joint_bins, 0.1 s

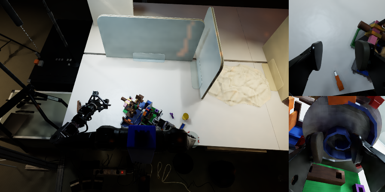R joints 17 25 -58 51 -2 -3 55, 286 -25 117, 51 86 0, 77 -46 45, 43. L joints -5 -67 23 109 -76 18 32, 319 270 238, 67 -19 -71, -10 -98 17, 53. Camera -200 -13 1278, 48 1 -88, 4 -100 1

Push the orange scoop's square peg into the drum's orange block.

128 128 128 129 128 128 128 88 128 128 128 128 128 128 128 159
